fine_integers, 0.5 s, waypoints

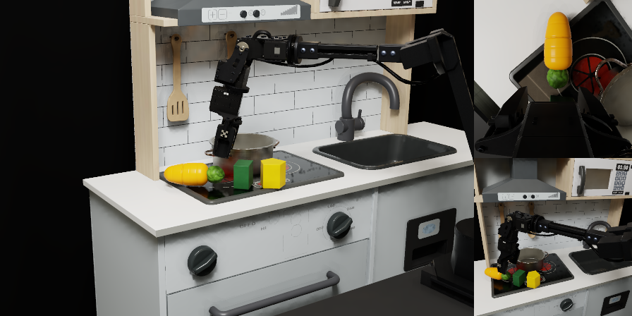R 331 253 78, 15 17 -97, 75 -66 0, 56. Camera -551 849 355, 79 -55 -27, -58 -82 0
33083,25314,7827,-27642,-12538,-3179,5600

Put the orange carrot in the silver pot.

36291,29407,7096,-26611,-14016,-3453,5600
